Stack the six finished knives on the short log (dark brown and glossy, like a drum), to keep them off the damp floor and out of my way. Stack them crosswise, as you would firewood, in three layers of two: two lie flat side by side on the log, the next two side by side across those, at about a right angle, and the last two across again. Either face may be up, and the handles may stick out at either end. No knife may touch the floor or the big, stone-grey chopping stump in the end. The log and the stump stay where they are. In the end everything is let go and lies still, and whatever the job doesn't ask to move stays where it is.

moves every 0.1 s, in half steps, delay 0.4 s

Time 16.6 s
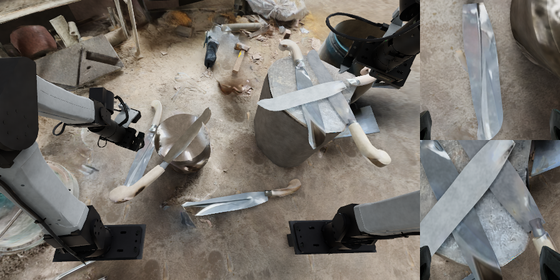C560 R599587351516590540587506451085 L432659338510597523594498467096

R516514553511542497500 L506572537523486500500
R516514553509540498500 L513568541520484502500
R515520555509542498500 L509540534518488503500
R516522553507542498500 L499512533515490505500
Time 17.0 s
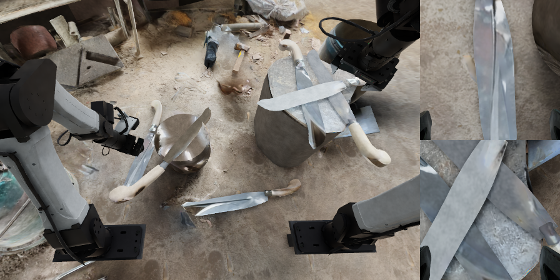C560 R600595357522591534575506435085 L428674341509595530596500472096

R516520546507540496500 L487492531515492505500
R511510533506530495500 L485492523511494505500
R511506526506526495500 L486496513507494506500
R512502524506522495500 L486498506505496506500
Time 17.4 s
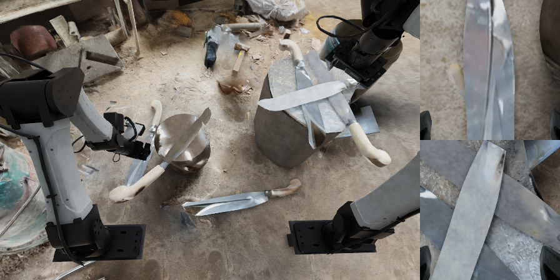C560 R602600364527591531562508422085 L431685343509593534597499476096

R512504524504522495500 L488498505505496506500
R510508524504520495500 L491500502
R509510519502518494500 L497502497
R508508517502516494500 L498504493
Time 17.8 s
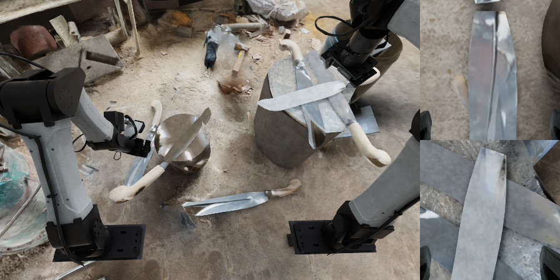C560 R603603369530591529551510415085 L430684346508592539598500478096

R507506519502516494500 L501506490
R506504516502514494500 L501506488
R505502510500510494500 L501506488
R505500506498508493500 L501506488
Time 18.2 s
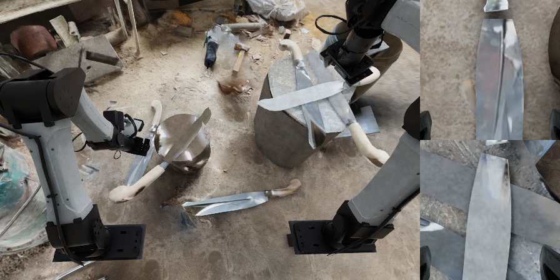C560 R603605372531591528545511411085 L429684348506591541598503479096

R505498504498506493500 L503504490
R506498502498504493500 L502504494
R505502497495504494500
R505502497495504494500
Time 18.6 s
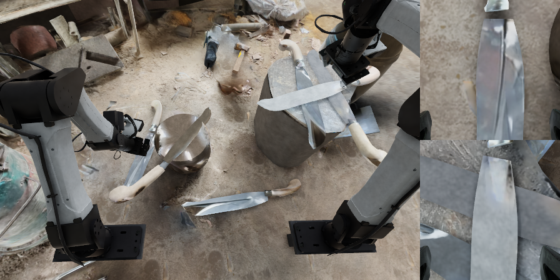C560 R604606374533591527540513409085 L429684348506591541598503479096

R504502495
R502502492
R500502492
R499500496
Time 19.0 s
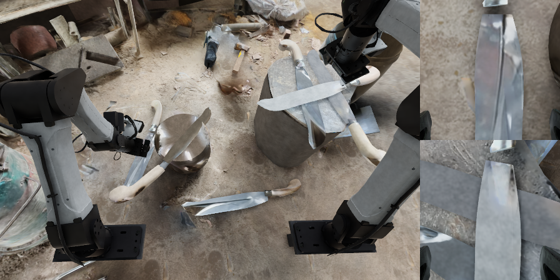C560 R604606375534590528539513409085 L429684347506591540598503479096

R499500498
hold
hold
hold
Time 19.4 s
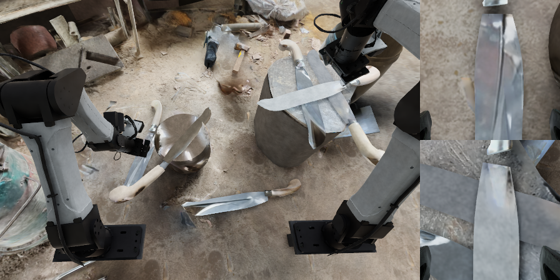C560 R605606375536589526538511408085 L429684346506591540598503479096

L502530501494500498500
L504554501490500497500
L504562507490500497500
L501550517496500499500
L499534525500500500500
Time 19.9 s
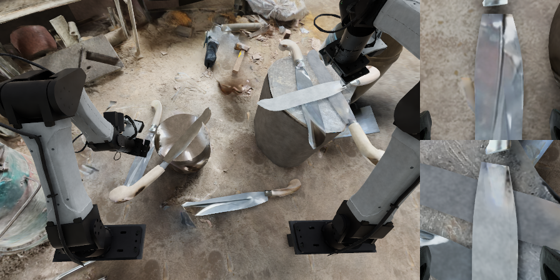C560 R604606374536590526538511408085 L429685346506591540598503479096

L497528524500500500500
L498520522
L498516520
L499514518502500501500
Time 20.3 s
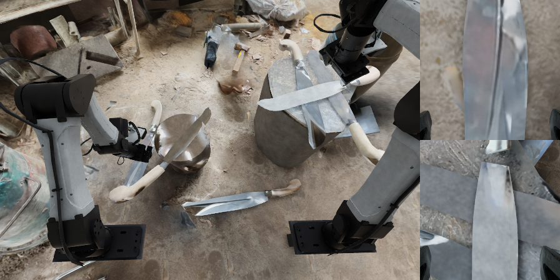C560 R604606374536590526538511408085 L430695344507594533598500479096

L498514520
L498510522502500499500
L498508522
L498510522
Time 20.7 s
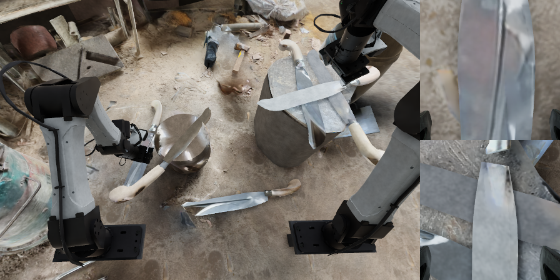C560 R604606374536590526538511408085 L430700344507595531598500479096

L501512519
L501508517
L499506516
L500506513
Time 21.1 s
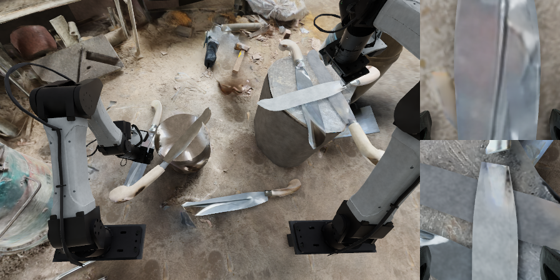C560 R604606374536590526538511408085 L430702344507595531598499479096

L501506511
L503506511
L503506511
L503506511
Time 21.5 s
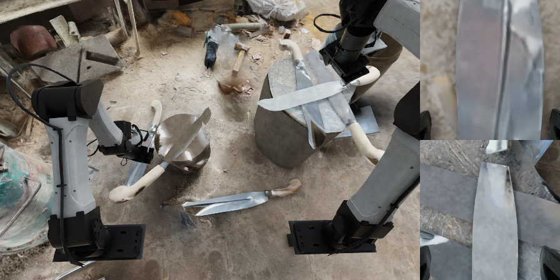C560 R604606374536590526538511408085 L429702345507595531598500479096

L501506511
L501506511501500498460
L501506511501500498460
L503506509499500498460
L502502507499500498460
L502502507499500498460
L502502507499500498460
L502486507
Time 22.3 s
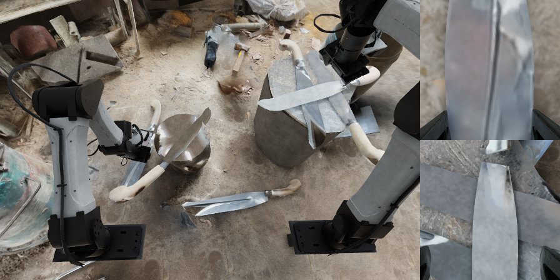C560 R604606374536590526538511408085 L430703346507595532598500478066

L502470507
L502440507
L502410507
L501368511
L499338525506500500490
L496360549515500500490
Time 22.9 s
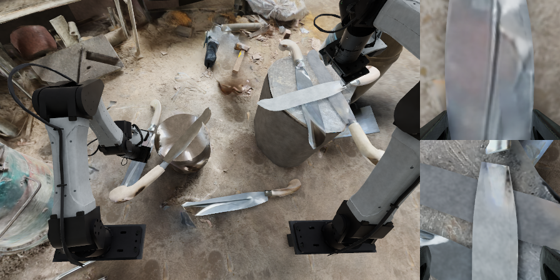C560 R604606374536590526538511408085 L430702345507595531598500478066

L495396559521500500490
L497436547518500501490
L499456531513500500490
L499456533513500500490
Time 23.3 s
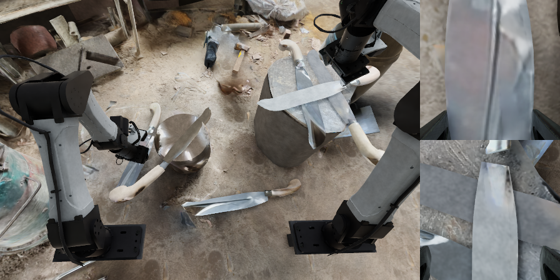C560 R604606374536590526538511408085 L430691339508597523598497478066

L497454539515500500490
L498454541516500501490
L498458541516500501490
L498466535515500500490
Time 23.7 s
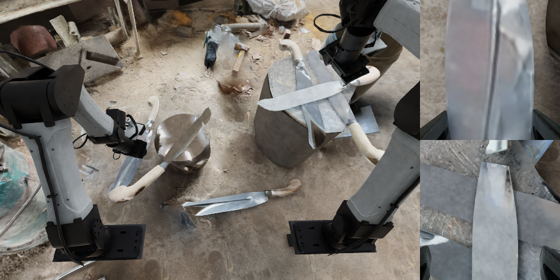C560 R604606374536590526538511408085 L430686341507597524598498478066

L500480523511498499490
L500494513
L502500509
L502500507
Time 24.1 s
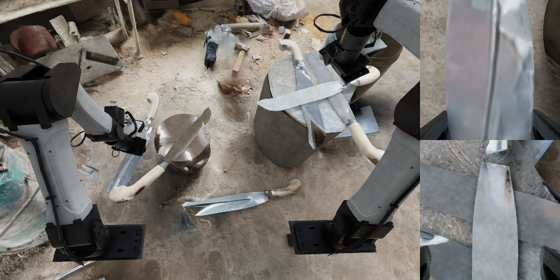C560 R604606374536590526538511408085 L430682344507596527598499478066

R500500500500500500511 L493470508502506499490
R500500500500498500511 L486442506502510499490
R500500500500498500506 L484432504501512498490
L484420504501516498490
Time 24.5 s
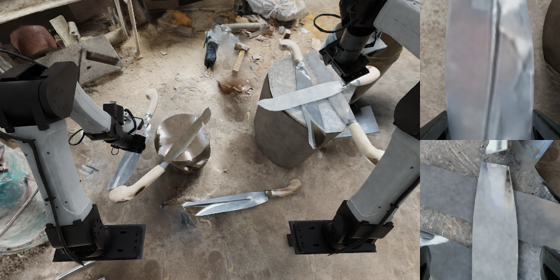C560 R604606374536590526538511408085 L430681345507595529598499479066

L488420497497520497490
L495426488491524495490
L514424496491526495490
L531420507493526496490
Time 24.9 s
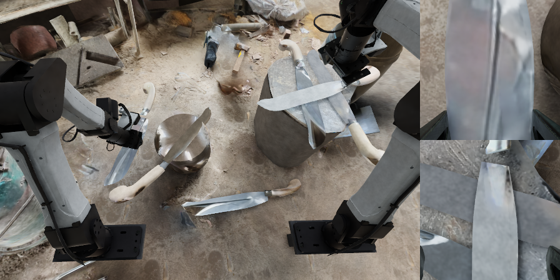C560 R604606374536590526538511408095 L428675347508594532598499479066

L542422514495526494490
R502524499494500500500 L564436517495526494490
R504544499487502500500 L585452517495526494490
R506560502483502501500 L592466514493524494490
